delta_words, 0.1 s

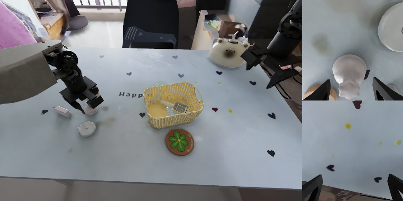R 355 330 369, 0 100 0, -28 0 96, 89. L -244 455 347, 0 100 0, -62 0 -78, 56. Base. Head 0 51. Camera 492, 0 78 63, 100 0 0

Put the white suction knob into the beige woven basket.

R right 0 tipaway 0 L down 1 away 2 tipaway 0 close 40 B500500500
